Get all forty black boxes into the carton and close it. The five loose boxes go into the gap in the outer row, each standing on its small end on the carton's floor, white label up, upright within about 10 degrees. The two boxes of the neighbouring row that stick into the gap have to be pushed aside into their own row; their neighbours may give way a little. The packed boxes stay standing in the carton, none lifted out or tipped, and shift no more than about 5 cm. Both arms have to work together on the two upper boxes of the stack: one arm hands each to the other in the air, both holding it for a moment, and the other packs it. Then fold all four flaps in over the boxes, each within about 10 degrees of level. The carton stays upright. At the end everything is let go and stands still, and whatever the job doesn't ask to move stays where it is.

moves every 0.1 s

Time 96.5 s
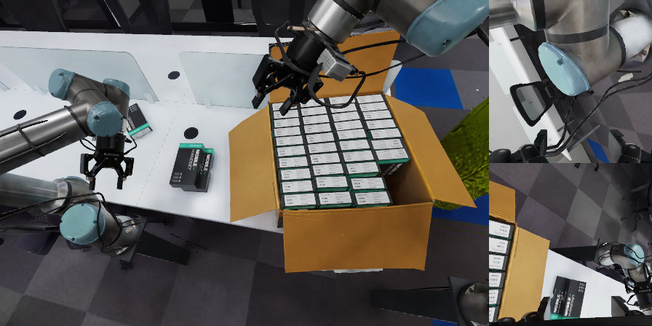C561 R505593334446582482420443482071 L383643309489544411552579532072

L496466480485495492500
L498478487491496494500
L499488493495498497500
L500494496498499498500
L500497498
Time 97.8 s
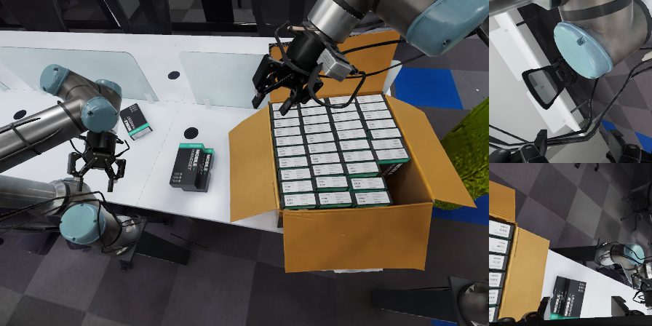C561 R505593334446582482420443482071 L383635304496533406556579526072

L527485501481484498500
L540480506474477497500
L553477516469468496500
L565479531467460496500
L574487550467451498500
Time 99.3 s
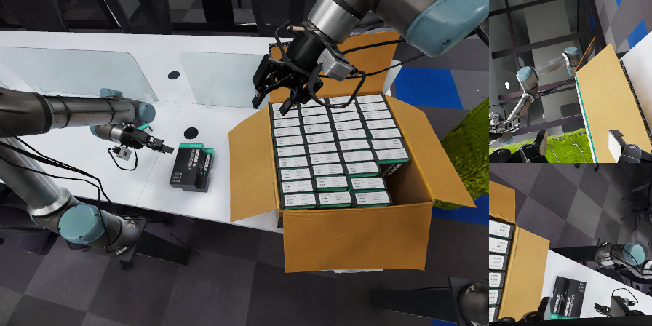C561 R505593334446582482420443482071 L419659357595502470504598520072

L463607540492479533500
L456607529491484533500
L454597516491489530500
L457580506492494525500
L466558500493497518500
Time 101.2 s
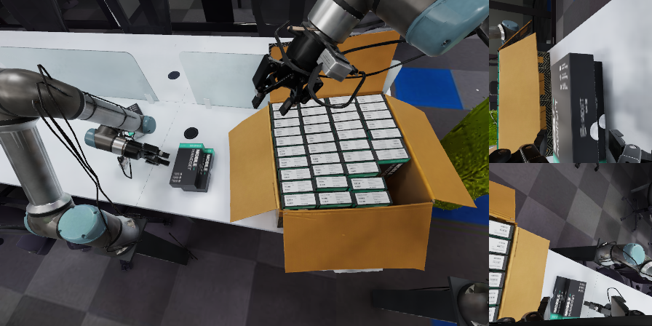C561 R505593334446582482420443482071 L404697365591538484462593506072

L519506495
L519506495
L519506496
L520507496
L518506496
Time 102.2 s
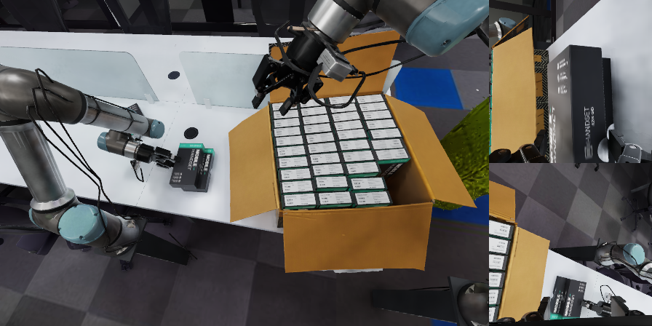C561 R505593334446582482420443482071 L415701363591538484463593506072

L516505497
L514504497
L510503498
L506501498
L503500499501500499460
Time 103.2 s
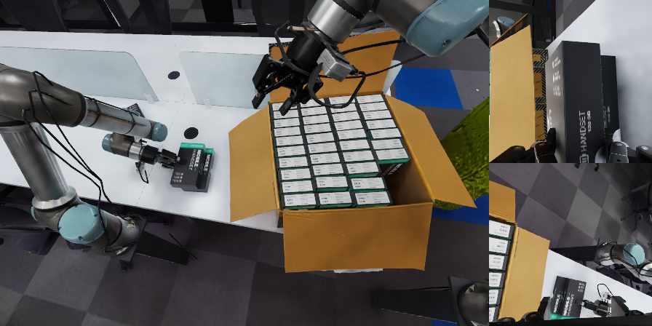C561 R505593334446582482420443482071 L419702362591538484463593507052

L500500500500500500460
L500501500500500500460
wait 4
L499490500
L499479500
L499465500
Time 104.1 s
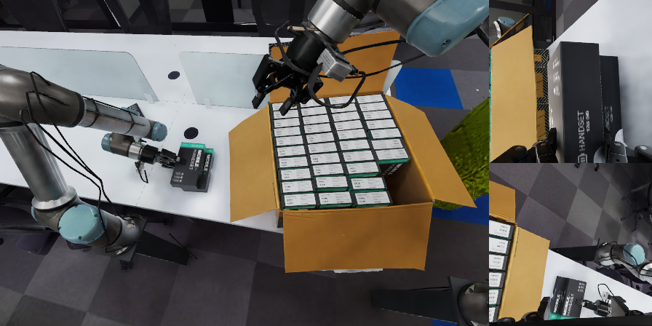C561 R505593334446582482420443482071 L419700362591538484463593507049

L500453501500500500460
L500450501500500500460
L500450501500500500460
L500462501500500500460
L500475501500500500460
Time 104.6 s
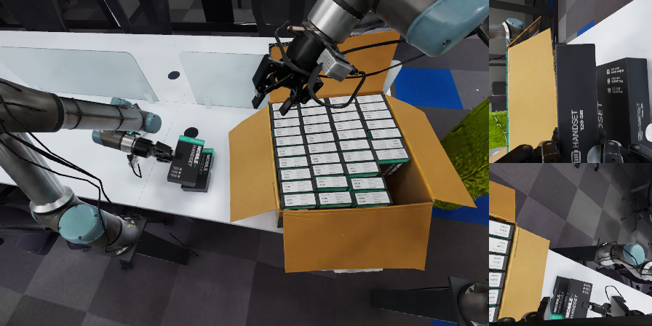C561 R505593334446582482420443482071 L419687362591538484463593507041

L500485501500500500460
L500492501
L500496501
L500498501
hold
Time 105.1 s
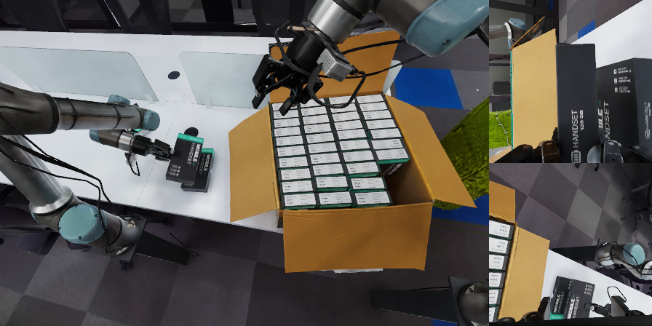C561 R505593334446582482420443482071 L419684362591538484463593507041

hold
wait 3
L506496502501502498490
L525482507505507492490
L551460512510515483490
L581434511515525473490
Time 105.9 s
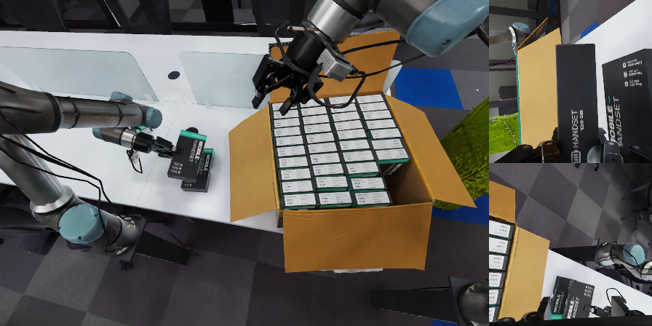C561 R505593334446582482420443482071 L424680364592533481469594512041

L606409502520536464490
L589423497517531470490
L597410480519540465490
L597402459521547461490
L576421462517539468490
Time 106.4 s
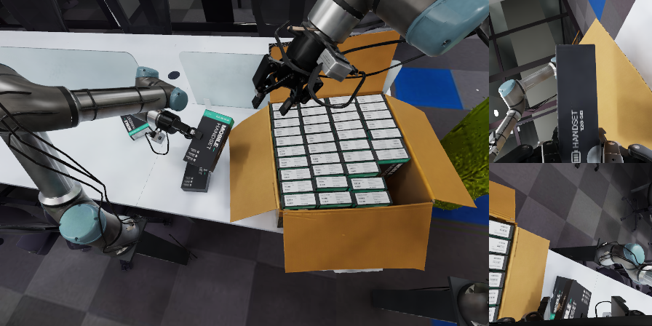C561 R505593334446582482420443482071 L453654363586507450512593535041

L575415445519547465490
L566417432520552464490
L560419422522557463490
L550429419523557464490
L537444427521551469490
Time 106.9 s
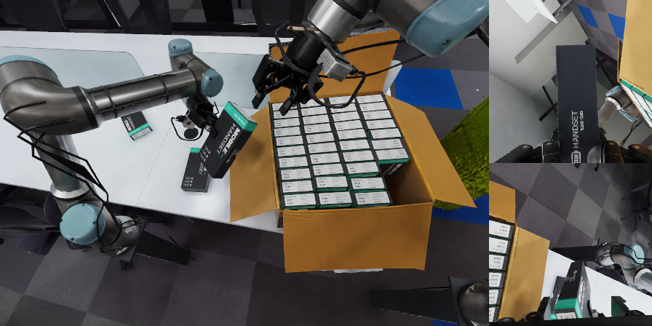C561 R505593334446582482420443482071 L474628343549496413563570532041

L525461444517539477490
L515477463512526485490
L508488478507515491490
L504495489504508496490
L502498494502503498490
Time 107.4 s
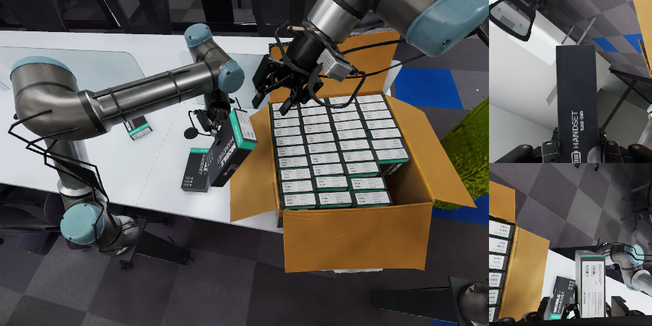C561 R505593334446582482420443482071 L478621332523502403581555520041

L502500497
L501500498
hold
hold
hold
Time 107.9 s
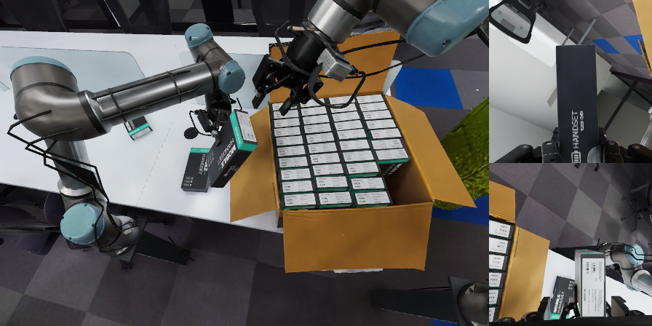C561 R505593334446582482420443482071 L479621331522503403581554520041

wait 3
R495502498
R490505497
R485508495500501500500
R481510495
R480511494
R482509495
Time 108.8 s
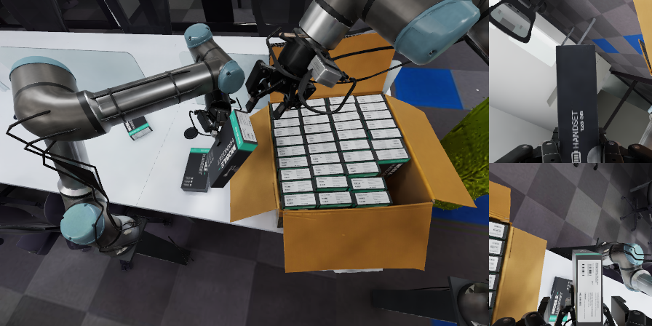C561 R500595332446582482420443483071 L479621331523503403581555520041

R484510496
R486510496500501500500
R487511497
R488511497
R489511497
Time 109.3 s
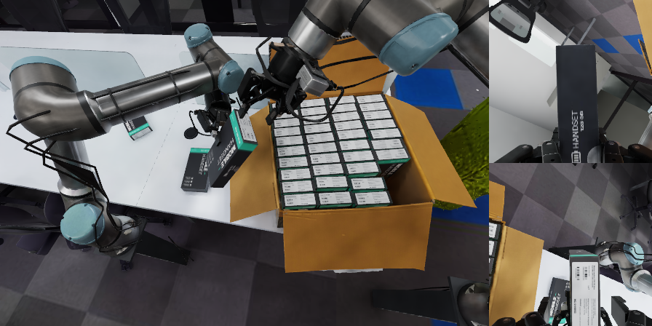C561 R496598331445582482420443483071 L479621331523503403581555520041

R490510497
R491509497
R492508498
R493507498
R493507499
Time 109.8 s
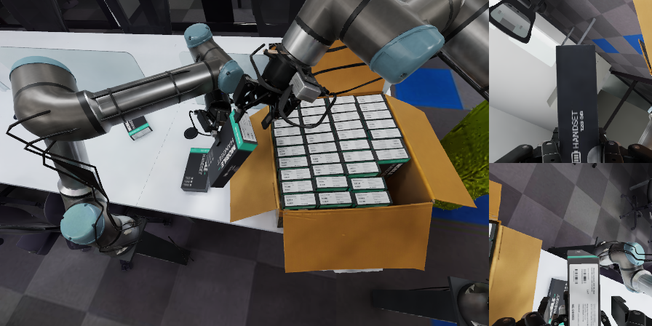C561 R494600330445582482420443483071 L479621331523503403581555520041

R494506499
R494506499
R495506499
R496505499
R496505499
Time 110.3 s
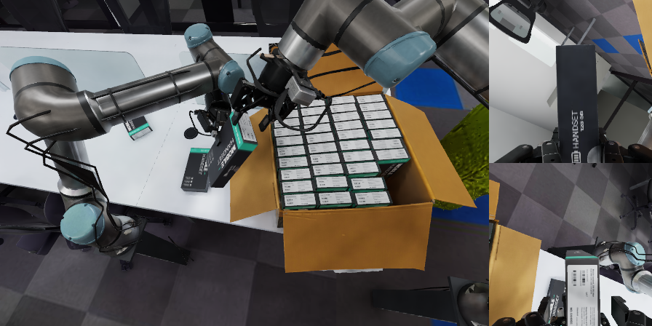C561 R492602330445582482420443483071 L479621331523503403581555520041

R496504499
R496504499
R497504499
R497504499
R497503499
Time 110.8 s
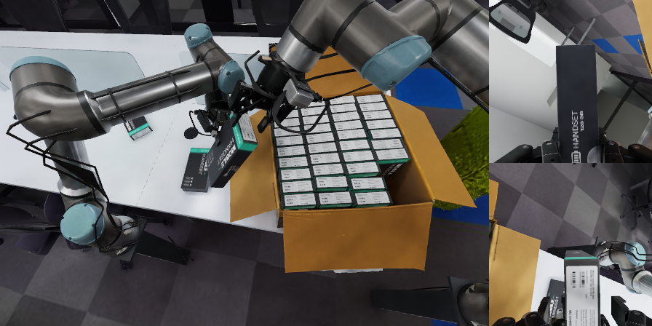C561 R491602330445582482420443483071 L479621331523503403581555520041

R497504499
R497504499
R497504500
R497504500
R498504500
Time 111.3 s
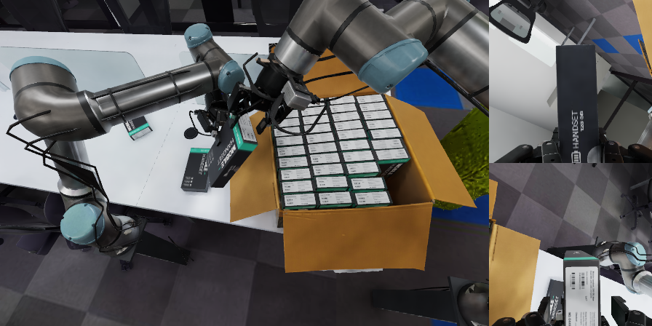C561 R491603329445582482420443483071 L479621331523503403581555520041

R498503500500501500460
R499503500500501500460
R499502500500501500460
hold
R500499499501500500460
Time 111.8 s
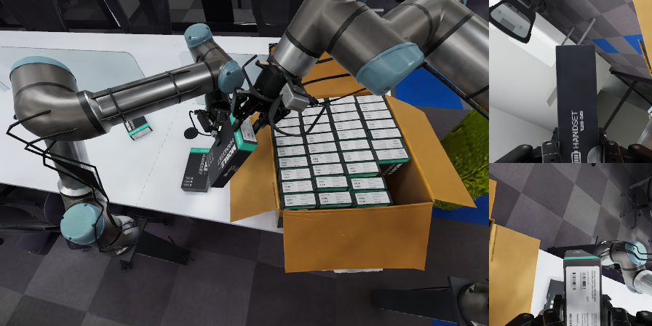C561 R490604329445582483419443484043 L479621332523503403581555520041

R500499499501500500460
R501499500501500500460
R501499500500500500460
R501499500500500500460
hold
hold
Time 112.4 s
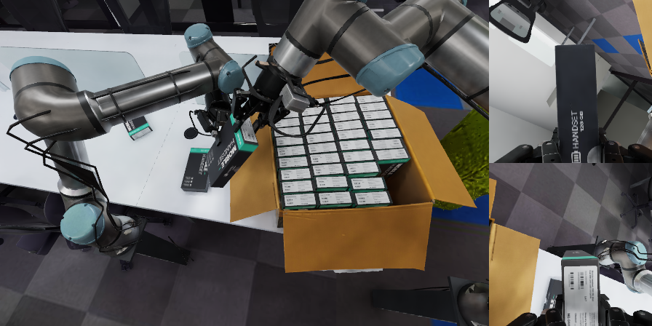C561 R490604329445582483419443484041 L479621332523503403581555520041

L500500500500501500540
L500500500500501500540
L500500500500501500540
L500500500500501500540
L501500500500500500533
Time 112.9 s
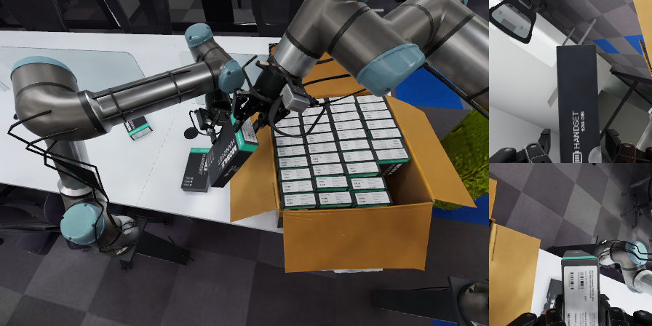C561 R490604329446582483419443484041 L479621332522503402581555520073

L501500500500500500516
hold
hold
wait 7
L494491514501500499500
L489483527502500497500
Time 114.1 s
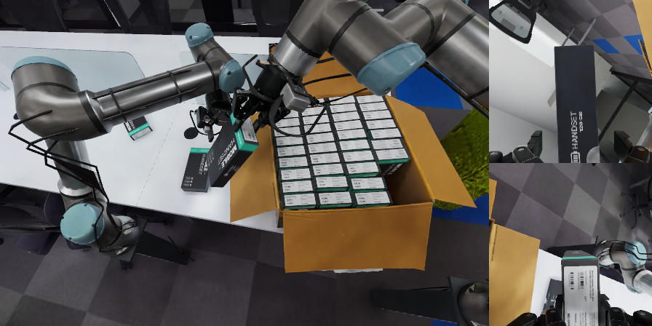C561 R490604329445582483419443484041 L479620332522503403582554520082

L483473541506501498500
L479468550510501499500
L479470544516502505500
L480475536520503509500
L482481526524503514500
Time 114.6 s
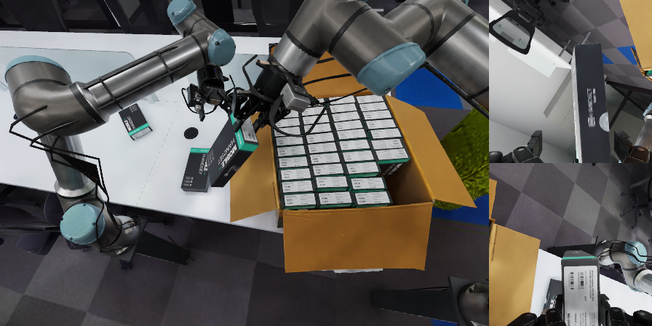C561 R490604329445582483419443484041 L473612344520514403581554524082

L483484518526504516500
L485487514526503518500
L486489511527503519500
L487490509527503519500
L488490508527503519500
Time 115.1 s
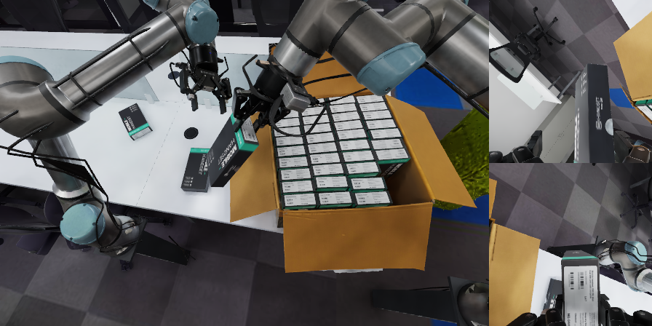C561 R490604329445582483419443484041 L468609348510542410571560536082

L488490508527503519495
L488490508527503519495
L487490508527504519494
L487490508527504519490
L487490508527504519500
